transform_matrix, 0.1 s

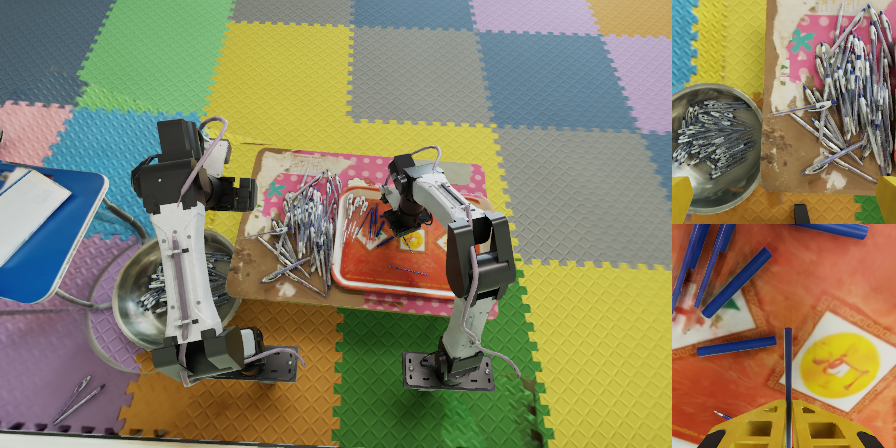R 335 -126 62, -1 0 -100, 44 -90 -1, 1. L 273 274 317, 48 -1 -88, -1 -100 1, 94. Camera -132 35 984, 46 1 -89, 4 -100 1
right matrix: 0.899 0.437 -0.011 0.335 0.437 -0.899 0.001 -0.126 -0.009 -0.006 -1.000 0.062; gripper: 0.001
left matrix: 0.877 -0.011 0.481 0.273 -0.005 -1.000 -0.014 0.274 0.481 0.010 -0.877 0.317; gripper: 0.094

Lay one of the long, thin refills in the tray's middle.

right matrix: 0.928 0.373 -0.012 0.334 0.373 -0.928 0.001 -0.135 -0.011 -0.006 -1.000 0.059; gripper: 0.000
left matrix: 0.876 -0.012 0.481 0.274 -0.005 -1.000 -0.014 0.274 0.482 0.010 -0.876 0.317
